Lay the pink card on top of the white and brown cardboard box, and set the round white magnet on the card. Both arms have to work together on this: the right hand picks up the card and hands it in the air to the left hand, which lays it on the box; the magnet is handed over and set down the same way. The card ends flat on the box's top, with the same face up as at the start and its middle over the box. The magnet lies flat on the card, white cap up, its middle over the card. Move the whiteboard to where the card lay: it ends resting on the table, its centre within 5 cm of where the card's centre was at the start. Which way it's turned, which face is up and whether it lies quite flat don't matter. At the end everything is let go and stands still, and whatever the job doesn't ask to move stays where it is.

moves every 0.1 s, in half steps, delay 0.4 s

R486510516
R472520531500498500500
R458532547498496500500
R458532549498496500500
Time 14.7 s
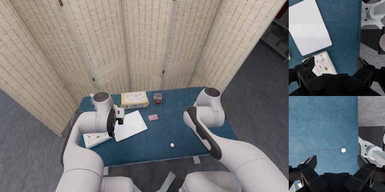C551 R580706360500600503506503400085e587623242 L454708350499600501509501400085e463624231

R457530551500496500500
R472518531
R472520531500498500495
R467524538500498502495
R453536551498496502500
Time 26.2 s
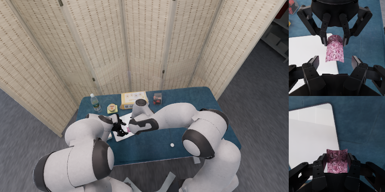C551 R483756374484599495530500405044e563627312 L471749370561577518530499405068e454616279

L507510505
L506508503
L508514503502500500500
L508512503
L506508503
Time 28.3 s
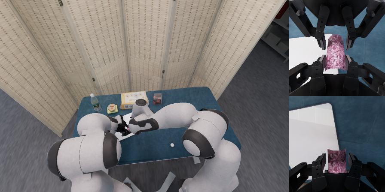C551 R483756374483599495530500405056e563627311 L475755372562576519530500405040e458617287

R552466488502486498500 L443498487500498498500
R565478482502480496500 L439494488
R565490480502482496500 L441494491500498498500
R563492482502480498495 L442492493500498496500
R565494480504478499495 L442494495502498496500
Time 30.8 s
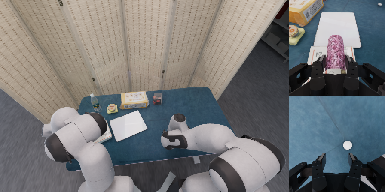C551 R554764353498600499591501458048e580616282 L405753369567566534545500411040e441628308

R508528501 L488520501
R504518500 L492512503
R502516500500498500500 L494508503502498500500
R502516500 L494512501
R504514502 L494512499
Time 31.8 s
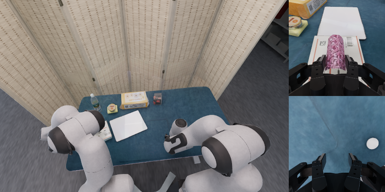C551 R558774353499600499592500462048e578618295 L400761369567565535546500411040e436635315

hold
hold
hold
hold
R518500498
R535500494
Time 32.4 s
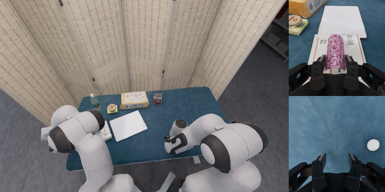C551 R558775353499600500593501462048e579618297 L400762369567565535546500411040e436636316

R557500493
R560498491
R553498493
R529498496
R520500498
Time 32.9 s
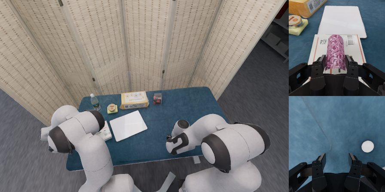C551 R565775352499600500593500462048e580618296 L400762369567565535546500411040e436636316

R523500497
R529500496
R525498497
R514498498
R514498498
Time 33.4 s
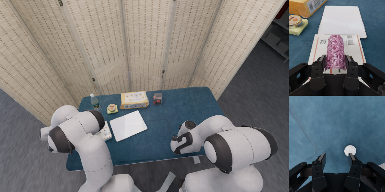C551 R574776351499600500593501462048e582617295 L400762369567565535546500411040e436636316

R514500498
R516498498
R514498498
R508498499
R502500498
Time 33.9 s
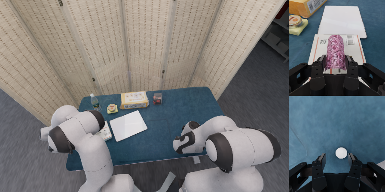C551 R579775350499600500593501462048e583617294 L400762369567565535546500411040e436636316

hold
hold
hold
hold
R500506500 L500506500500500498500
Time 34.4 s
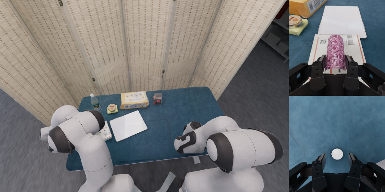C551 R581775350499600500593501462048e584617294 L400762369567565535546500411040e436636316

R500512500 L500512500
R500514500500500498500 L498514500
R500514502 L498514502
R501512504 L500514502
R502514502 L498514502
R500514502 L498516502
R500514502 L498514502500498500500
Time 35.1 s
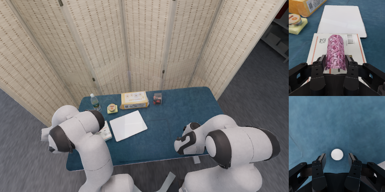C551 R580778349500600500593500462048e584618298 L400763369568564535546500411040e435637317

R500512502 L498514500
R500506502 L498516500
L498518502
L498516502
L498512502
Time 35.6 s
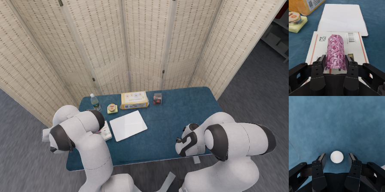C551 R581781350500600500593500462048e585619302 L400766369568564536547499412040e434639319

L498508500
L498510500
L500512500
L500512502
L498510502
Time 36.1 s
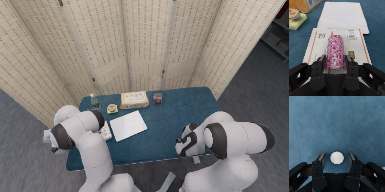C551 R580781350500600500593500462048e585620303 L400769369568564536547499412040e434640320

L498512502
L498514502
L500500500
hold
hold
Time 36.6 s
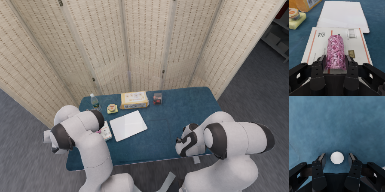C551 R580781350500600500593500462048e585620303 L400770369568564536547499412040e433641320

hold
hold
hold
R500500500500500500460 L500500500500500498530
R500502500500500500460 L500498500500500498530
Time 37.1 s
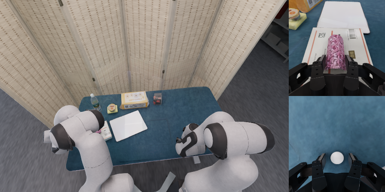C551 R580781350500600500593500462048e585620303 L400770369568564536547500412040e433641320

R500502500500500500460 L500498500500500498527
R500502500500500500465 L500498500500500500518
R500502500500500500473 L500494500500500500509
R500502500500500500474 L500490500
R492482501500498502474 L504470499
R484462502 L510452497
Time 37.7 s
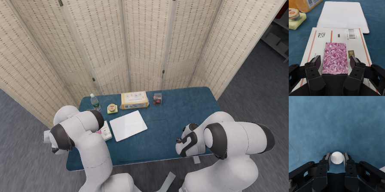C551 R580781350500600500593500462026e585619302 L400770369568564536547499412070e433640319

R455440505500490504490 L543434491500502498500
R427436505501482508490 L570430485502506496500
R419454506501482510490 L581450482502506496494
R435472508499486510490 L568470484500502496494
R447482507499488508490 L562480486500502496500
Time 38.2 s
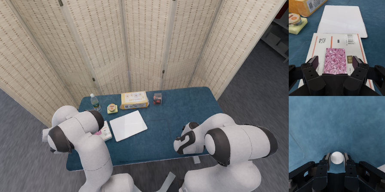C551 R577774351499600500594501466026e583618296 L403761369569563536547499412070e436635314

R465488506499492506490 L537488493
R461486503499492506490 L539488493500502500500
R453486504501488506490 L552490488500504498500
R430478509501484508490 L574486485502506496500
R457488503499492506490 L543492491
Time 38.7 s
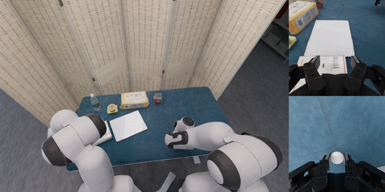C551 R559766353491600500597508478026e580616284 L421751365572560534543499410064e443625301

R465490506499492506490 L537494491500500498493
R453490508501486508490 L552494490500502496493
R426486509501484510490 L576490487502504496500
R457492505499492506490 L543496493
R467494506500492504490 L539496493500502498500
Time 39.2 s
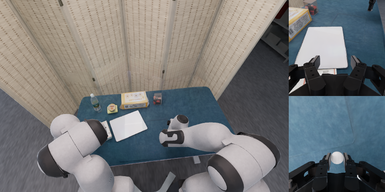C551 R548763354487599499598513488026e579616283 L432749363575558532540499408062e446621293

R453492506499488506490 L554496491500504496500
R426488509501484510490 L578494488502504496500
R457494505499490506490 L543496493
R465496506499492506490 L539496493500500498494
R453492508501488506490 L551496494500504496494
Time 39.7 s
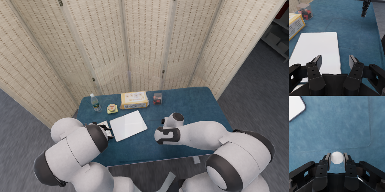C551 R534760356481598497598519500026e577616285 L447748360578555529536499407057e448619287

R426488511501484510490 L578496491503506494500
R457496505499490506490 L545500495
R465496506499492506490 L539502495
R453494508501488506490 L553500494500502498500
R433490508499486508490 L571500493500504496500
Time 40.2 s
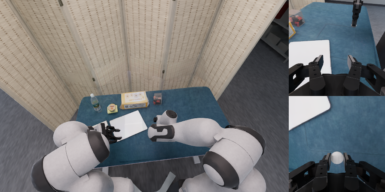C551 R519758358475597495596525512026e574617289 L463747358581553527532499405051e450617282

R455496506499490506490 L545502497
R473498507499492506490 L528504501502498500495
R473496505501494504490 L530506502502500500495
R465496504500494504490 L536508500
R471498503500494504490 L526508503
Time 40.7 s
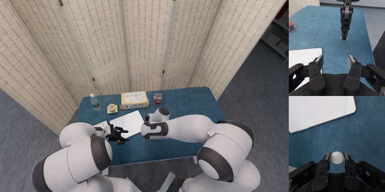C551 R507757359471595492593530521026e571618294 L476747357582551526531499405051e452616279

R481498504 L518506502
R485496504500496502490 L516506500502500498500
R486496500 L516506502
R486498500500496502490 L514506502
R488500502 L516504502
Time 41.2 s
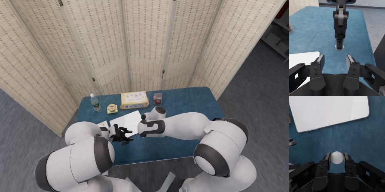C551 R500756361469594490591533525026e569620297 L482748357582551526530499405046e454616280

R486498502502496502490 L514504502
R492498501 L508504501
hold
hold
hold
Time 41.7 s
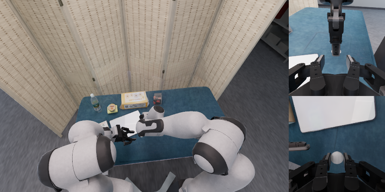C551 R497756361468594490590534528026e569620298 L486749357583550526530500405046e455617282

L508504503
L516508504
L527514507
L529516512
L519512508
L513510508
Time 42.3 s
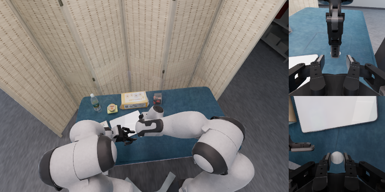C551 R496756361468594490590534529026e568620299 L488750357583550526530500405046e455617283

L513508506
L517508506
L516508504
L509506505
L512508503
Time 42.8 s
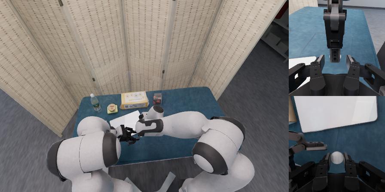C551 R497756361467594490590534529026e568620299 L493753359583550526530500405046e458618288

L513508506
L510506503
L506502503
L502500500500500498460
L502500500500500498460
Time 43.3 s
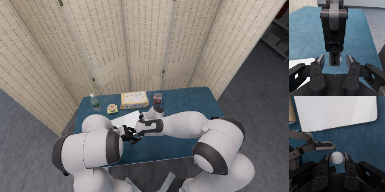C551 R497756361467594490590534529026e569620299 L496755360583550526530500405046e459618290

L500500500500500498460
L500500502500500500467
L500500500500500500474
L500500500500500500474
R500500502500500500514 L500500500500500500474
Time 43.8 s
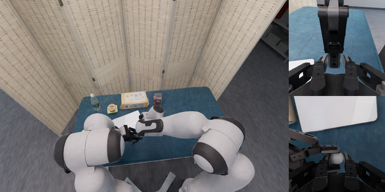C551 R497756361468594490590534529026e569620299 L497755361583549526530500405026e460619292

R500500502500500500513
R500498502500500500513
R500498500500500500506
R504490500
R508480501
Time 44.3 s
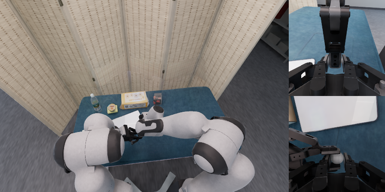C551 R497756361467594490590534529033e569620298 L497755361583549526530500405026e460619292

R516462502
R520452502
R502456520500500498500 L470500494
R483470538503498494500 L441498491
R480488534503498494500 L445496491
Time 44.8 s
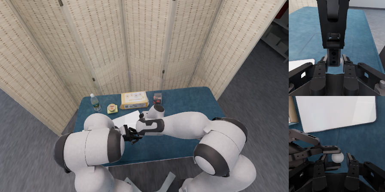C551 R498752362467594490589534529039e570619297 L497755361583549526530500405026e459619292

R475500535505500495507 L452492496500498496490
R469500540507498495507 L450494500
R455502553507498493505 L425494501500498498490
R469504536503498494500 L448496500
R476504533505498495505 L457496503500498498490
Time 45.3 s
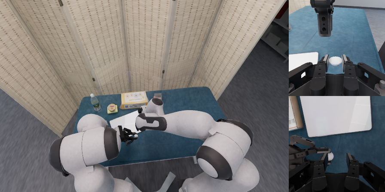C551 R495744368470595492590531531042e570619296 L487755359583549527531500405026e456619292

R469502538507498495505 L449496506500498498490
R453506551507500493500 L423494507500496496490
R469510536503500494500 L447494502
R473506535505498495505 L457496503
R467502540507498493505 L451496508500498498490
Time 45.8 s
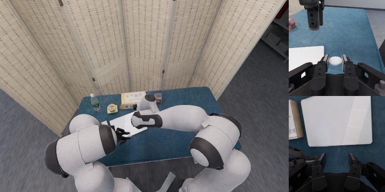C551 R486744379474597497590525535051e566623304 L471754360582548529534500406026e452620293

R454508549507498493500 L424494509502496496490
R470512535503498494500 L449494504
R475508535505500495500 L457496505500498498490
R469506540507500493500 L448494510
R452512548507498493500 L424494509500496496490
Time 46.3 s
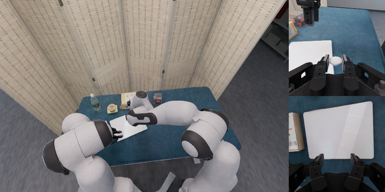C551 R476746389479598502591519538056e561628312 L455753361583546532537500407026e448622297

R470514535503498494500 L449494506
R475512535505500495509 L457498507500498498490
R469512538507498495509 L448496510502498498490
R456522547507498493505 L426494511502496496490
R472520535503500494500 L449496506
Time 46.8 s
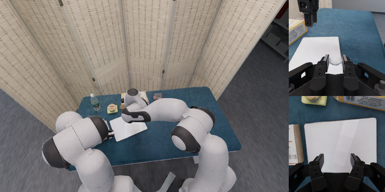C551 R468749399483598505591513540056e553636320 L440752363583544535539499408026e443625302

R475518535505500495500 L457500509500498498490
R471520537505498495500 L448500512
R460534543507498493500 L424502511500496496490
R472528533504500497500 L449502506
R480526530504500497507 L457508507500498496490
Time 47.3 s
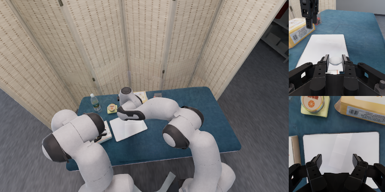C551 R461752408487599510591508541065e546646326 L428751365582543537541500409026e438629308

R480532530502498496507 L450510512502496498490
R472546535505498495500 L432514512502494498490
R477538525 L451510506
R488526517 L475516507
R494520513 L483524508502500498490
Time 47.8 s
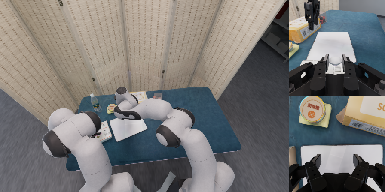C551 R454760417490599513590504543071e540656330 L412753367582541540544499410026e432635313

R494530513 L479528505
R493528509 L481522504
R493518507 L487510504
R495512507 L491508505
R497514506 L492510503500498498490
